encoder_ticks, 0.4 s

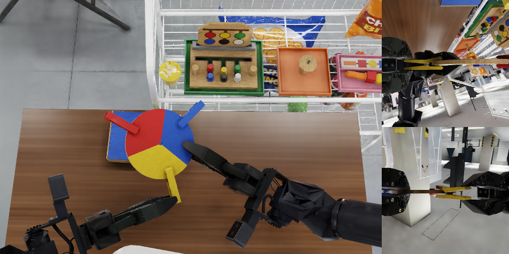R joints -53 -46 110 -94 37 10 -65, 388 -8 199, 43 82 37, -23 -30 93, 6. L joints -39 76 -96 -132 109 -11 -17, 280 26 186, 39 -90 -19, -24 -30 92, 17. Camera 148 -12 1070, 31 0 -95, -2 -100 0
1446,1524,3300,982,2471,2157,1307,6,1603,2917,953,547,3290,1925,1855,17

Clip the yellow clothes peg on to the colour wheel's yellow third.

1446,1524,3300,982,2472,2158,1307,0,1600,2920,954,547,3300,1933,1854,46
